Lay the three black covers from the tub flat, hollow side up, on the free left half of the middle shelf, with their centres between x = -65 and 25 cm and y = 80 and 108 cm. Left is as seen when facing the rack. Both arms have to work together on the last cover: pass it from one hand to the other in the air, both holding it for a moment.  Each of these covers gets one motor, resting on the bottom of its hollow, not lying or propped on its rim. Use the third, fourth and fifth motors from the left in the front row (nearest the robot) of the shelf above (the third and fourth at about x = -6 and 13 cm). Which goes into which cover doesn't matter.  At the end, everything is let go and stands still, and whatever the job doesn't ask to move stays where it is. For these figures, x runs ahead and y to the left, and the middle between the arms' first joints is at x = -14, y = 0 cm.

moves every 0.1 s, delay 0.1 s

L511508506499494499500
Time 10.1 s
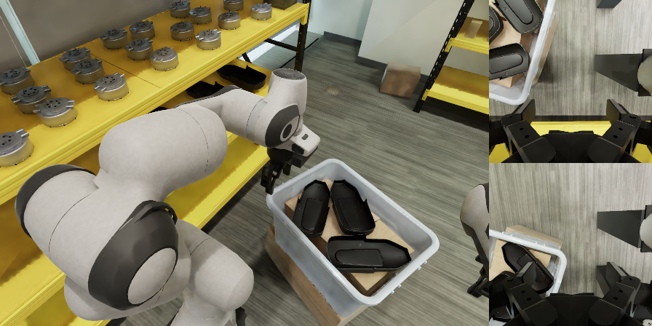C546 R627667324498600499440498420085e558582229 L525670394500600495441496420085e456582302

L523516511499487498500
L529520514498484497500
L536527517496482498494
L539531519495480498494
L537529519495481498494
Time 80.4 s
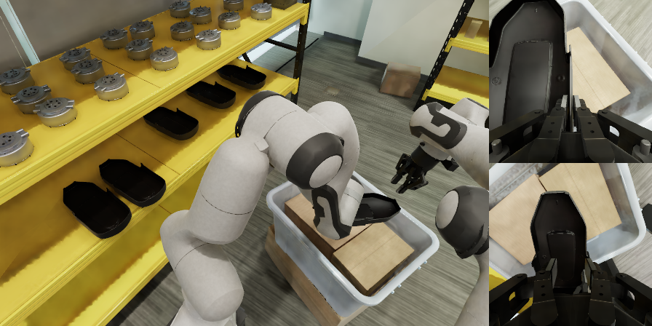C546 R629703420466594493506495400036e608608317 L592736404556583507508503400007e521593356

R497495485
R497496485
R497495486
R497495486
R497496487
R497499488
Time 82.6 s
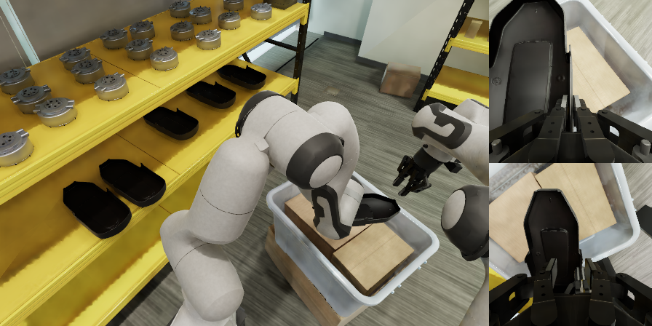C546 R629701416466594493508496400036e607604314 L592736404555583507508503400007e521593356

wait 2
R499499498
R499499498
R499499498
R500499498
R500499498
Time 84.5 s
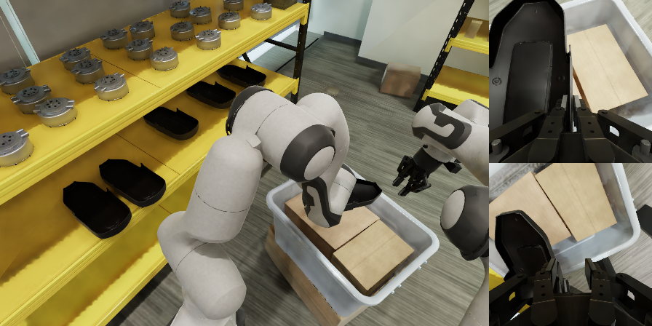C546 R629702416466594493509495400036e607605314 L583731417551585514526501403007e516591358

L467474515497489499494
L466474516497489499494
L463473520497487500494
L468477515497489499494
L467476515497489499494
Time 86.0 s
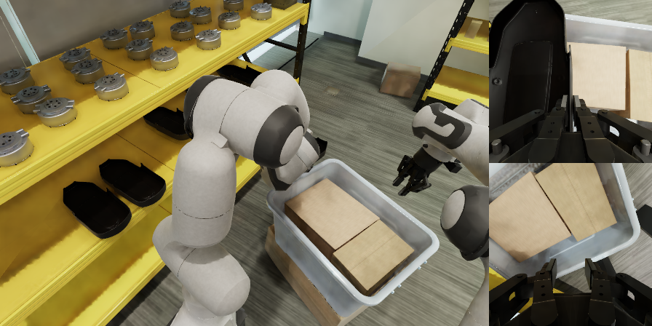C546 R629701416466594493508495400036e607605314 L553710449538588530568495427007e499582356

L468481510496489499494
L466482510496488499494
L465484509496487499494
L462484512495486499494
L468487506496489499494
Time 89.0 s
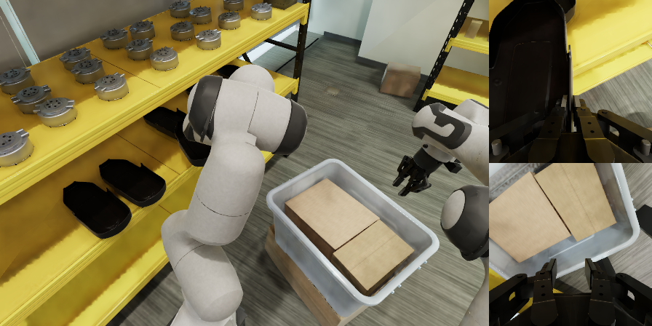C546 R628701416466594492508495400036e607605314 L473705481473587542588505546007e504588365

L451517501502478506494
L456515500502480506494
L452517500501479506494
L448518500501478506494
L449517500501479506494
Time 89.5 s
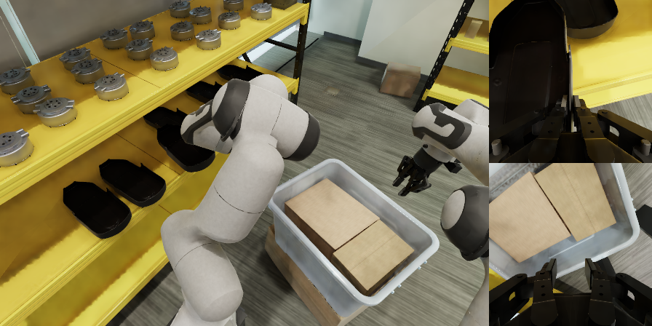C546 R628701416466594492508495400036e607605314 L460711482460584538576507565007e512596371

L448516506500483505494
L448516512499487504494
L457513511499490502494
L459517514499492500494
L460520516499494499494
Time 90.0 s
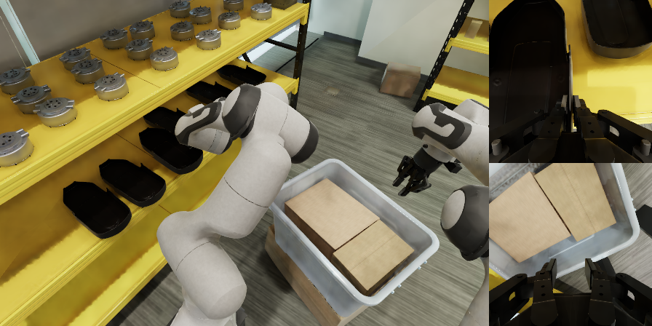C546 R628701416466594492508495400036e607605314 L443716487450580533564509576007e514606381

L468518512498496499494
L473524509498497500494
L479526506
L484527503
L485526503
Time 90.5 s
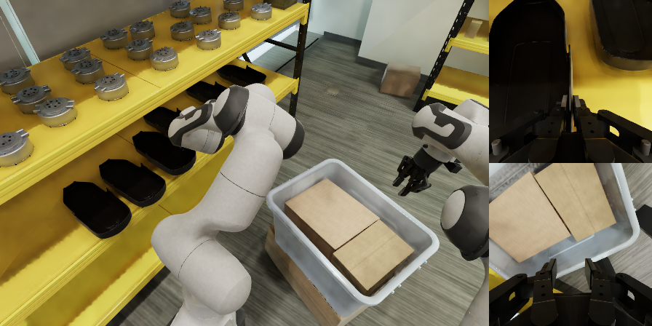C546 R628701416466594492508495400036e607605314 L437723491450581530562509578007e510611389

L485521502
L485513501
L486510500
L488508499
L490508498
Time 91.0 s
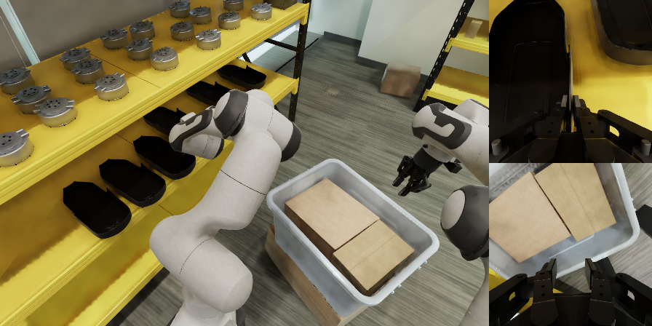C546 R628701416466594492508495400036e607605314 L436731492450581530562510578007e509617393

L490509498
L489509497
L489510497
L489509497
L489509496
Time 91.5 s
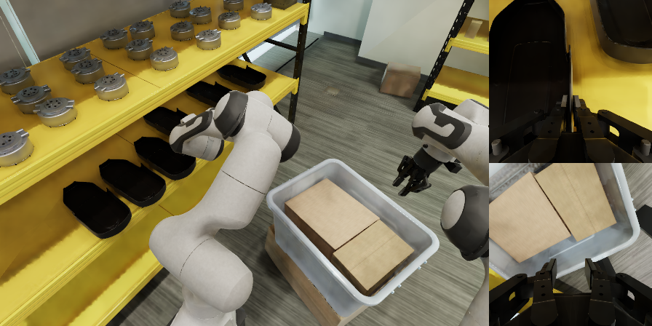C546 R629701416466594493508495400036e607605314 L436732493450581531563510577007e509618394

L490509496
L490509495
L490509495
L490509495
L490509495
L491508495
L494507495
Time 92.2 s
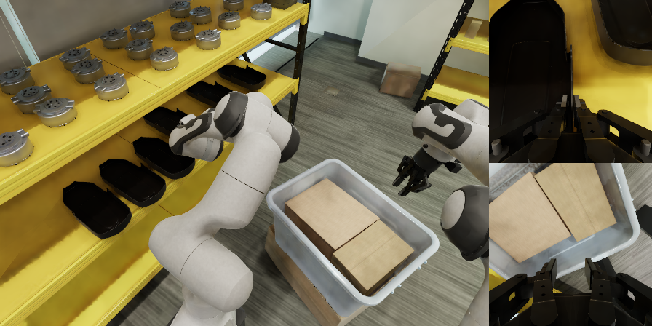C546 R629701416466594493508495400036e607605314 L434733493450581531562510578007e509619394

L498505495
L500505495
L500505495
L500505495
L500505495
L500505495
L500505495
L500505495
L500505495
L500505495
L500505495499499499527
L500505495499499499527
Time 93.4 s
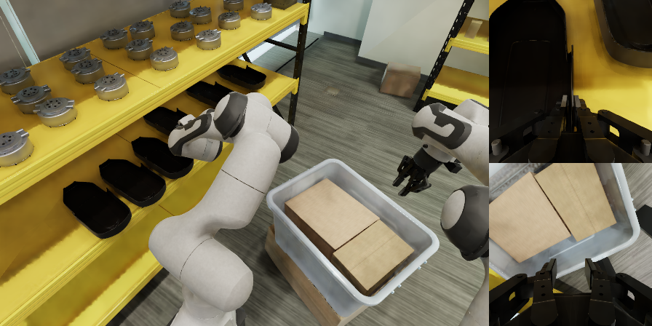C546 R629701416466594493508495400036e607605314 L433733493449581531562510578007e509620395

L500505495499499499527
L500500497500499500515
L500500500
L500500500
hold
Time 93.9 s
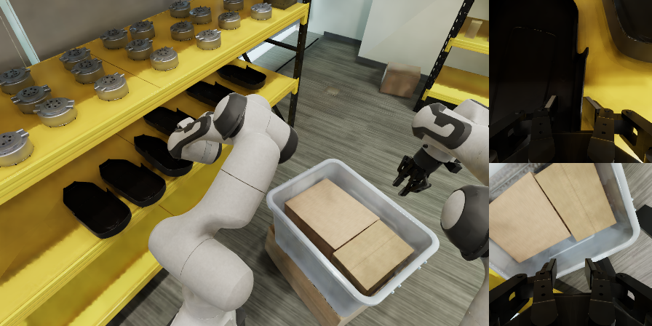C546 R629701416466594493508495400036e607605314 L432736491449581529561510578034e508621396

hold
L501495501500500500540
L502491502500500500540
L504486502500500500540
L506481502500501500536
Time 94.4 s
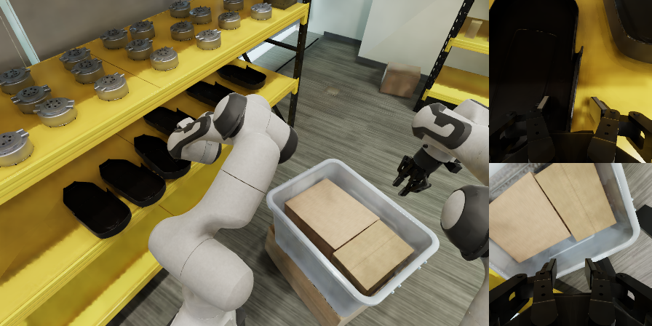C546 R629701416466594493508495400036e607605314 L432736491449581529561510579055e509621396

L512470498500501500524
L517458494500501500511
L522449489
L526445482
L523456480498499497500
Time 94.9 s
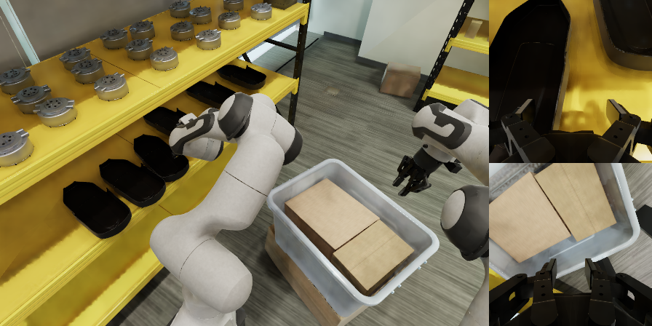C546 R629701416466594493508495400036e607605314 L434729493447579531562511578085e511619393

L517469480498499496500
L510480483498499496500
L505486485499499497500
L504488488499499497500
L505487489499499497500
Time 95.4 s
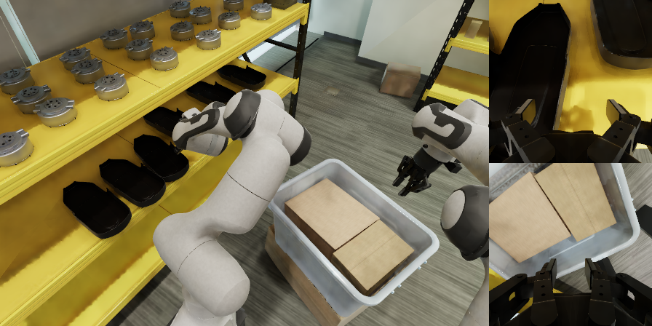C546 R629701416466594493508495400036e607605314 L437723490447579530561511578085e515613388

L506487492499500497500
L507488494
L506491497
L503495499
hold
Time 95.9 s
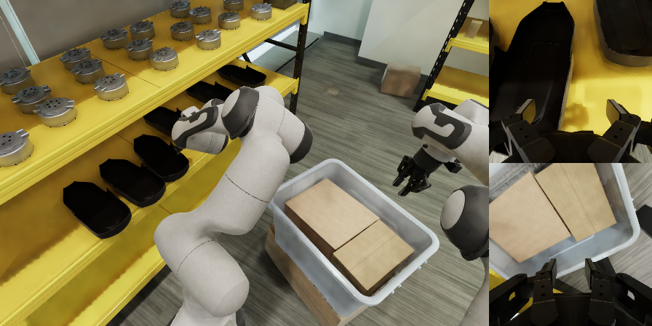C546 R628701416466594493508495400036e607605314 L439720488450581529561510578085e514610385

L498501501
L498502502
L498502503
L498502503
L498502503
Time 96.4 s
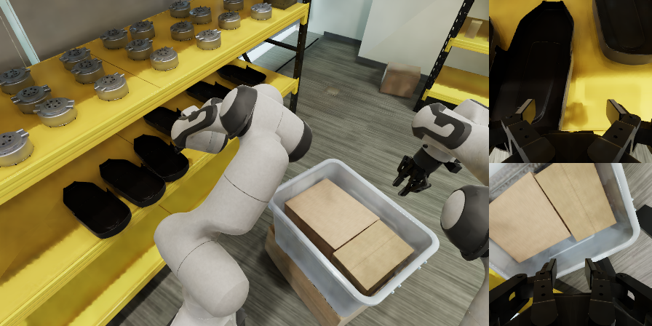C546 R628701416466594493508495400036e607605314 L439719487450582529562510578085e514609385

L498502503
L498502503
L498502503
L498502503
L498502503
L498501504
L499500504
L500500503
L501499502
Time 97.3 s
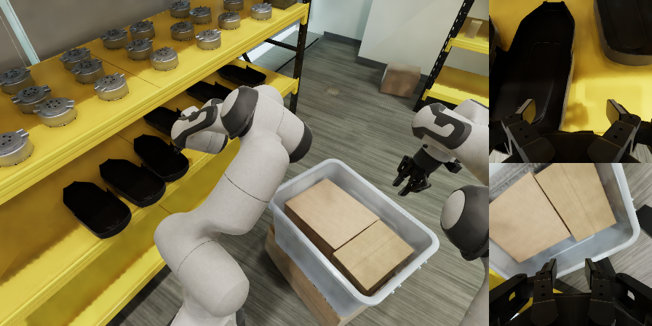C546 R628701416466594493508495400036e607605314 L438720487449581529561511578085e514610385

hold
hold
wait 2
L516489494501506494500
L532478488502512488500
L548468482503518483500
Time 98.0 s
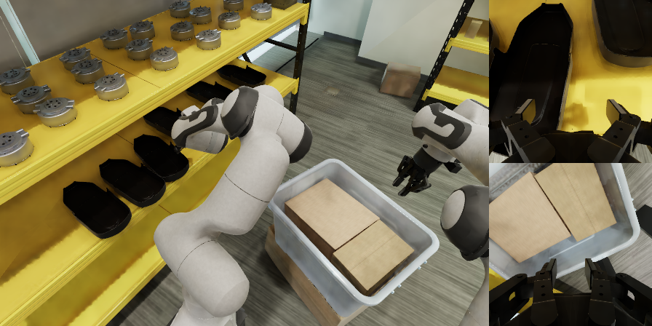C546 R628701416466594493508495400036e607605314 L439719488450581531563510577085e512608384

L558460473503521478500
L562455467503523475500
L563453464503524474500
L562451463503524474500
L561450463504524476500
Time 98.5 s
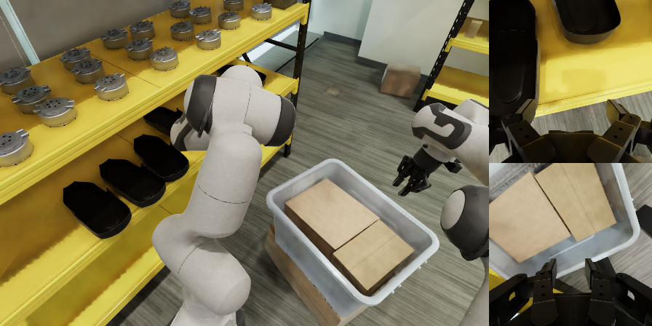C546 R628701416466594493508495400036e607605314 L457708484476588542578492562085e497590372

L556447462505523477500
L553448459505523477500
L546444455505521477500
L541439452505519476500
L528432448505515476500
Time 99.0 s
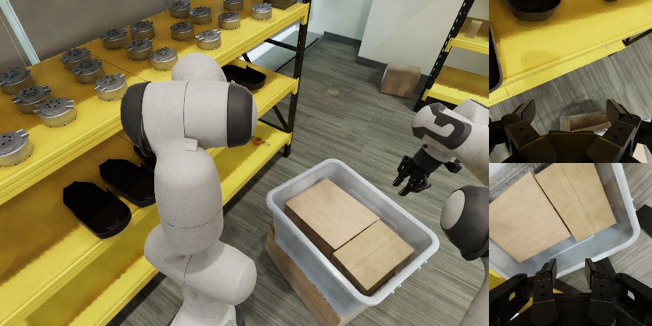C546 R628701416466594493508495400036e607605314 L475690475512587548585466540085e478578351

L517427445506512475500
L510446454505509481500
L500447452506506482500
L494448452505503483500
L484445450504501484500
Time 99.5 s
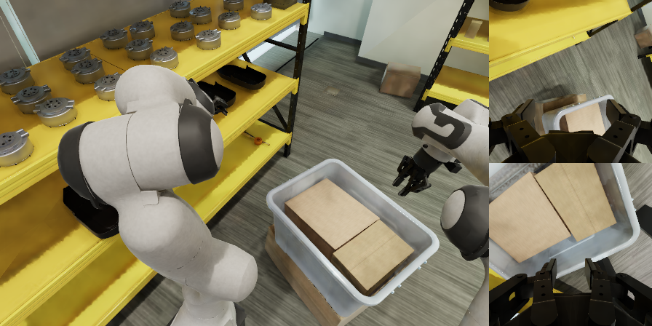C546 R628701416466594493508495400036e607605314 L476668464536578551577445531085e466575326

L476441449504498484500
L470439448503496485500
L469440448503495485500
L469442449503494486500
L469443452503494486500
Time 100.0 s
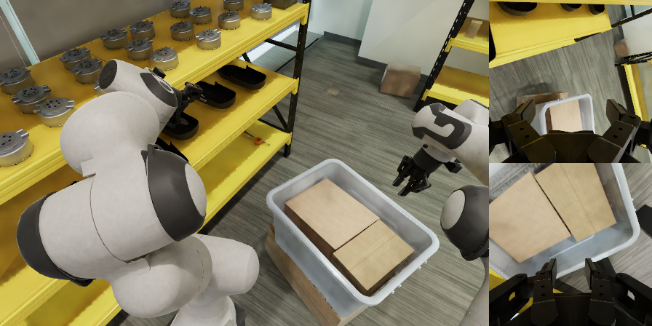C546 R629701416466594493508495400036e607605314 L461646450544570556564432535085e463580303

L469442454503494486500
L469441457503495487500
L466442458504496488500
L464444459505497489500
L461449458507499492500
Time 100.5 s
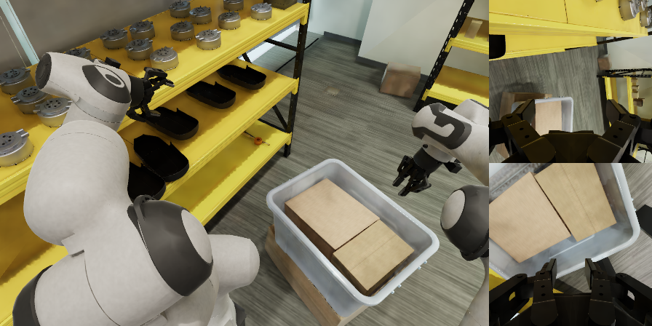C546 R629701416466594493508495400036e607605314 L444625436546561564548422540085e466587287

L458453457509501494500
L463463461511504497500
L468471466512506500500
L473477470513508502500
L484484478510509503500
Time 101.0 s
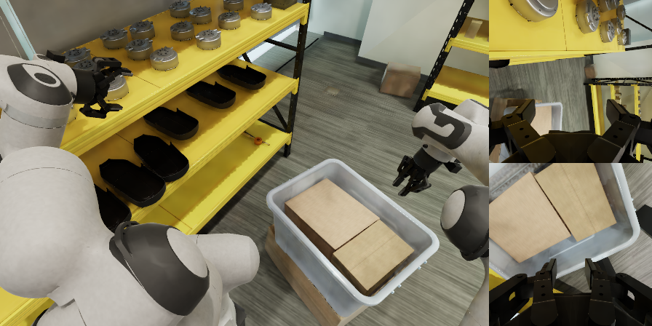C546 R629701416466594493508495400036e607605314 L424610423546553571542416534085e466591281

L484486479512510504500
L482486479513511506500
L477485476516512507500
L483487479514512505500
L481488480514513506500
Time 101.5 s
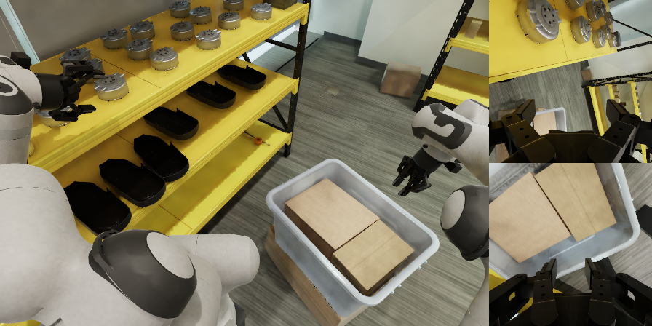C546 R629701416466594493508495400036e607605314 L412606415546548575549416523085e463593279

L479490482514513507500
L474490482515514508500
L480491486513512506500
L477494488512512507500
L475496491511513508500
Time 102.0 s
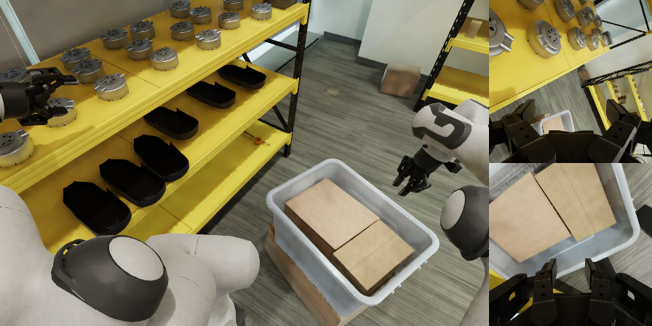C546 R629701416466594493508495400036e607605314 L398604408547543577557419510085e455595279

L469498491510514509500
L476498494509512507500
L473502499507512508500
L471506502506511509500
L466509504505512511500
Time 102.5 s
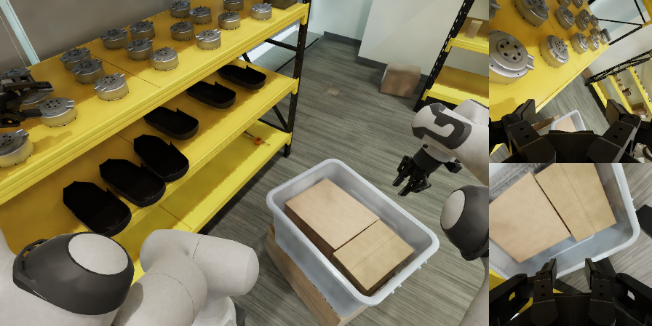C546 R629701416466594493508495400036e607605314 L384605405549543576566425500085e444598282

L473507505504511509500
L471510507502510509500
L469512509501510510500
L466515510500510511500
L472513510500509509500
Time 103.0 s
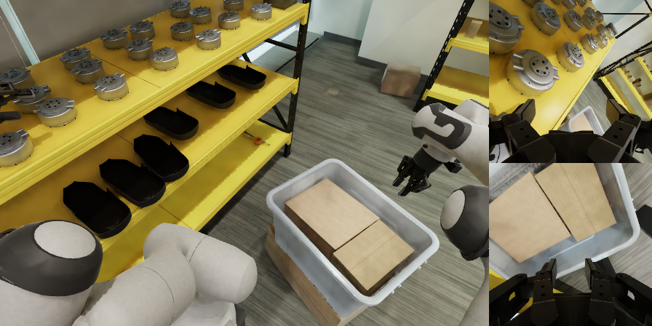C546 R629701416466594493508495400036e607605314 L371609405548547574573431496085e435600287

L476511510500509508500
L481510509500509508500
L483510508500509507500
L486510507501508506500
L490509507501508505500
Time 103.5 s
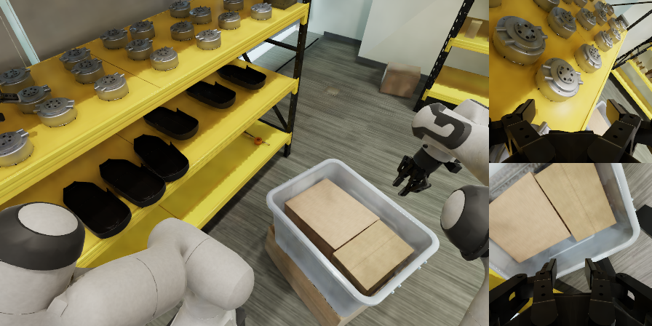C546 R629701416466594493508495400036e607605314 L360612408546553571578438495085e427601295

L493509507501508504500
L496508506501508504500
L497508506501507503500
L498508507501507503500
L498509507502508503500
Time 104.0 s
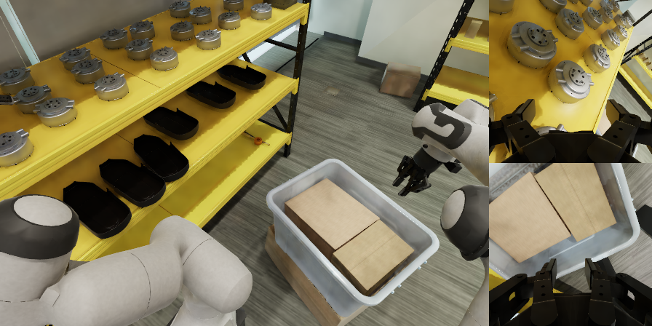C546 R629701416466594493508495400036e607605314 L355614408545556570581441495085e424602299

L500509506502508503500
L503508506502508502500
L505507506502507501500
L507506506502507501500
L507506505502507501500
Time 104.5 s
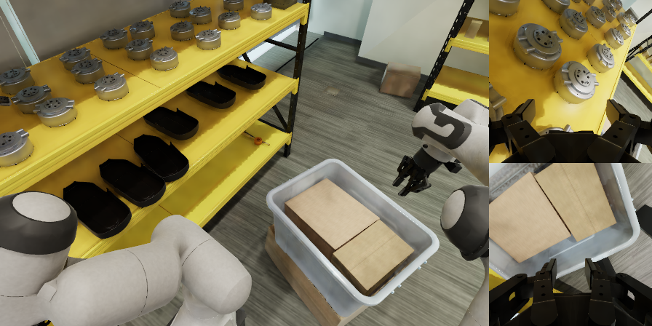C546 R629701416466594493508495400036e607605314 L352614409544557569582443495085e422602300

L507506505502507500500
L506505505502506500500
L504503505502504500500
L503500503
L501498500
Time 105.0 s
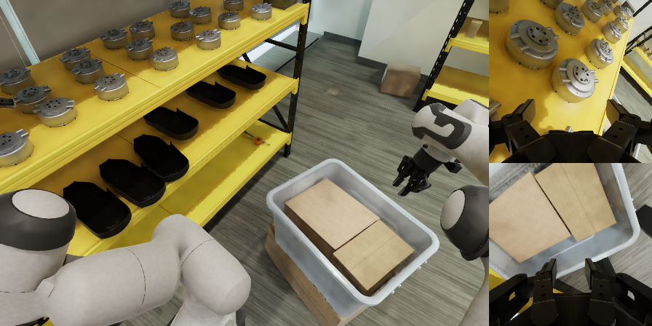C546 R629701416466594493508495400036e607605314 L354616410547557567582444490085e421603302

L501498499
L500498499
hold
hold
hold
hold
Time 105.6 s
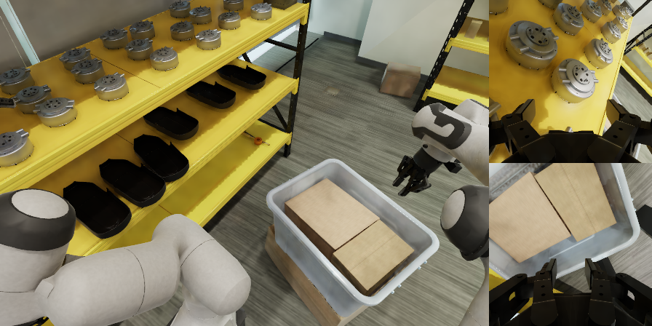C546 R629701416466594493508495400036e607605314 L354616410547557567582444489085e421603302

L502499500
L502498500
L502498501
L502498501
L502499501
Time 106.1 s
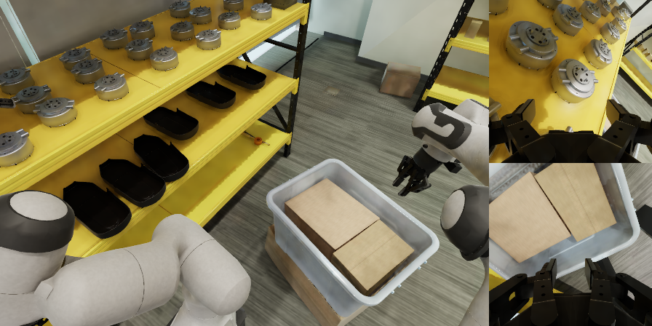C546 R629701416466594493508495400036e607605314 L354616410548556567582444489085e421603301

hold
hold
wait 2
L507500511
L513499523499500500500
L519499534498499500500
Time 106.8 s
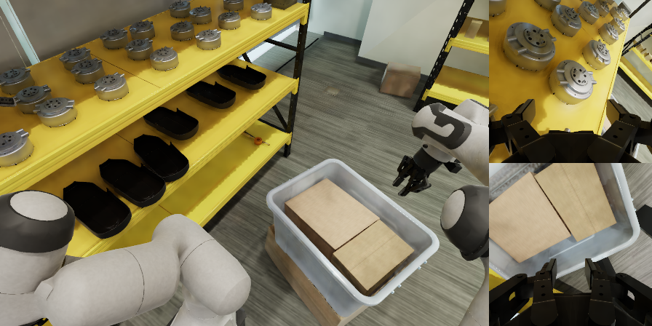C546 R629701416466594493508495400036e607605314 L355615411549556567582444488085e421603302

L520500543497498501500
L519500547497497502500
L518501547496497502500
L511502533496496502500
L504503520496496502500
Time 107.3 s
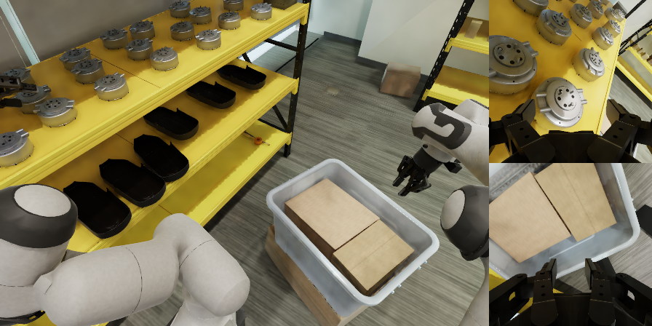C546 R629701416466594493508495400036e607605314 L364614424550555566581443486085e420602304

L498513509494496504500
L496523505493496505500
L495532505492496506500
L495538504491496507500
L493538502492496507500
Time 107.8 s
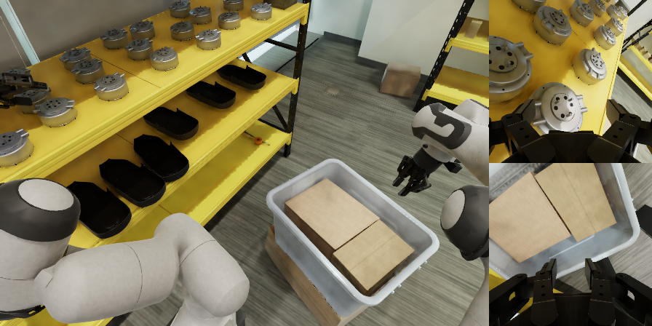C546 R629701416466594493508495400036e607605314 L366618428550557565581443487085e421601306

L492535500493496507500
L492529499494497507500
L491522498494497507500
L491515498495498508500
L490512499495498508500
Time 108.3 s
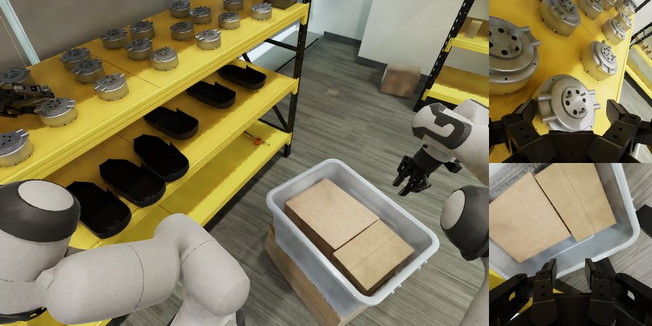C546 R629701416466594493508495400036e607605314 L367624429550558564581442490085e421601305

L497511504495498508500
L504511509495498507500
L511510513496498506500
L516509515496498505500
L520508515496498504500
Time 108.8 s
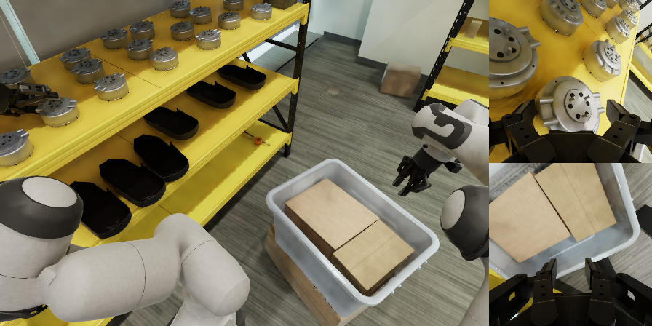C546 R629701416466594493508495400036e607605314 L369626432547561564583445491085e423599306

L521507515497498503500
L522506514497498502500
L523505514497498501500
L524505513497497501500
L524504512498497500500
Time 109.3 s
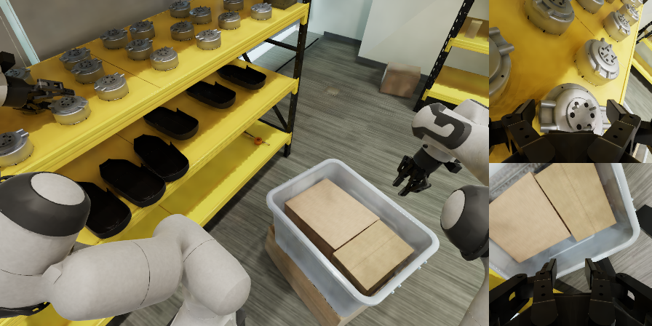C546 R629701416466594493508495400036e607605314 L376627436546563563585447490085e425597306

L523504511498497500500
L521504509498497499500
L518503508498497499500
L512503506498497499500
L509502505498497499500
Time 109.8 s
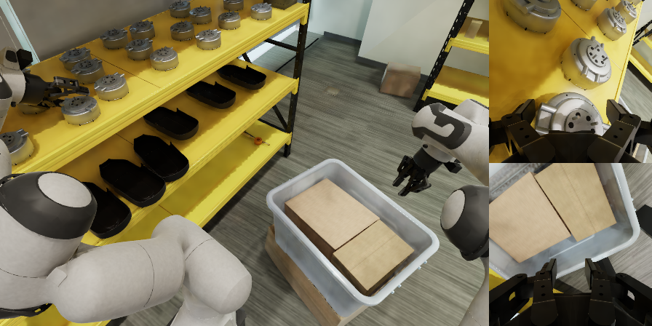C546 R629701416466594493508495400036e607605314 L384627440546563562585448490085e428595304

L508502505498496499500
L510502506498497499500
L512502506498497499500
L514502506498498499500
L514502505498498498500
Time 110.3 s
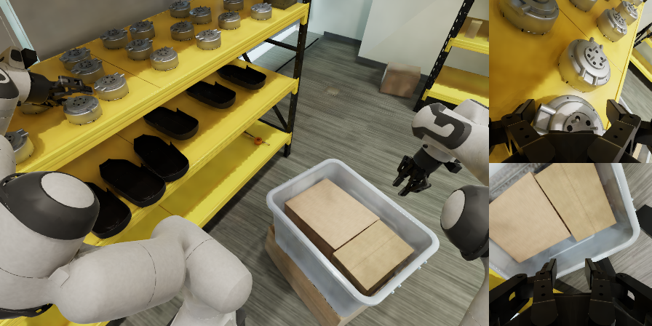C546 R629701416466594493508495400036e607605314 L386627441544563563586449491085e429595304

L513502503497498498500
L511502501497499497500
L511502500497499497500
L510502500497499497500
L510502500497499497500
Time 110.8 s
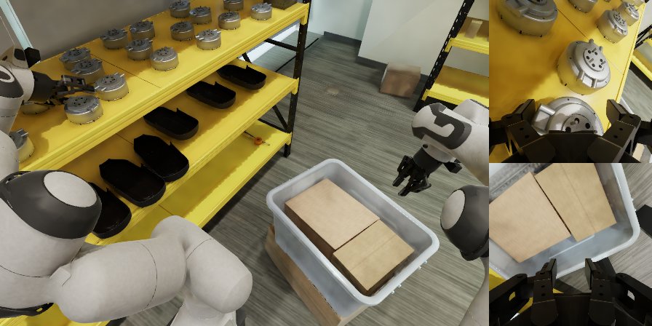C546 R629701416466594493508495400036e607605314 L387627442543564564586450492085e429594304

L510502500497499497500
L510502500497499497500
L510502499498500497500
L510502499498500497500
L510502499498500497500
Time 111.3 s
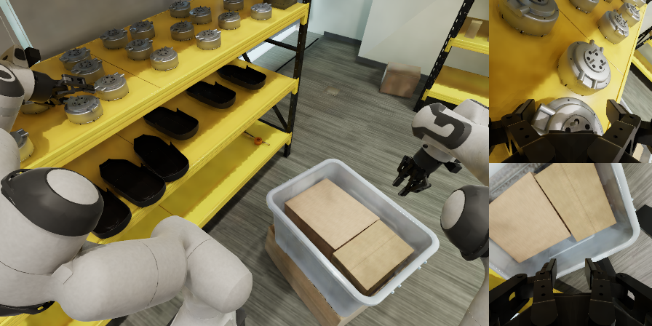C546 R629701416466594493508495400036e607605314 L387627442543564564586449493085e430593305

L510502499498500497500
L510502499498500497500
L510502499498500498500
L513498497498500498500
L515493495498500498500
L516487495498500497500
L516483494497501497500
L517482494497501496500
L518481493496502496500
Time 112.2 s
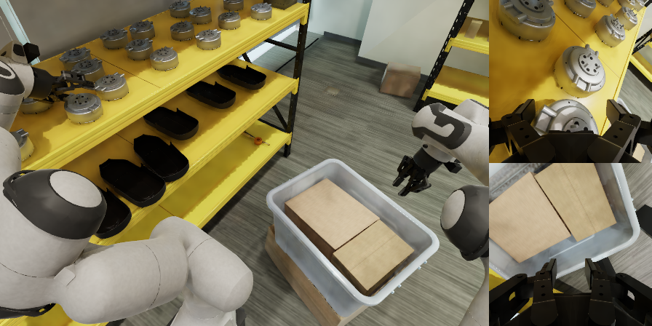C546 R629701416466594493508495400036e607605314 L387624442541563565587450493085e431593303

L518481491496502496500
L517481489496502496500
L513487490496502497500
L510494491495501497500
L505499485495501497500
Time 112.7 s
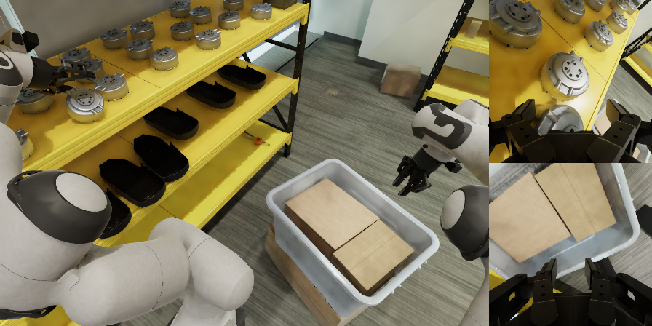C546 R629701416466594493508495400036e607605314 L391617441542563566586450492085e433592302

L501502480496501497500
L499503473496501497500
L498504469496502497500
L501505467496502497500
L505506466496503497500
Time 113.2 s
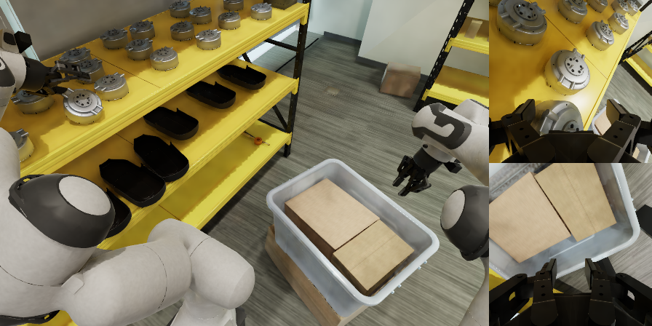C546 R629701416466594493508495400036e607605314 L388615437541563566586450495085e435592300

L509506467497504497500
L512507468497505497500
L514508468498506497500
L515509469498506497500
L516510475499506497500
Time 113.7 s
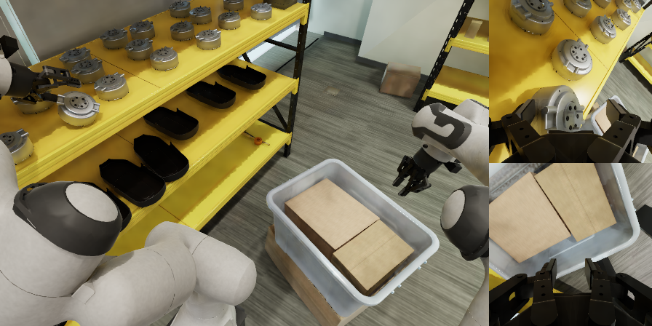C546 R629701416466594493508495400036e607605314 L386615427540565565586449498085e439591296

L513506485501505498500
L508501493502503499500
L499496495505503499500
L492493495506502498500
L488491495507502498500
